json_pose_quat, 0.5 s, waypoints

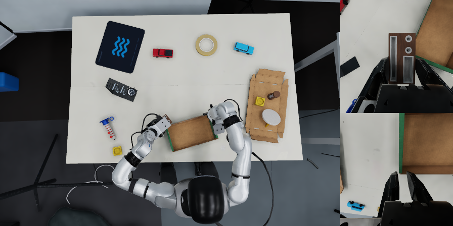R 325 -96 82, 1 -3 -100, -23 97 -3, 19. L 292 154 91, 40 -34 -85, -79 -60 -14, 50. Camera 224 109 1222, 11 0 -99, -4 -100 0
{"right": {"position": [0.325, -0.096, 0.082], "rotation": [0.001, -0.115, 0.993, -0.014], "gripper": 0.019}, "left": {"position": [0.292, 0.154, 0.091], "rotation": [0.059, 0.852, -0.446, 0.269], "gripper": 0.050}}

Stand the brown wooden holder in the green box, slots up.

{"right": {"position": [0.324, -0.096, 0.082], "rotation": [0.002, -0.115, 0.993, -0.014], "gripper": 0.018}, "left": {"position": [0.269, 0.077, 0.087], "rotation": [0.056, 0.759, -0.584, 0.281], "gripper": 0.007}}
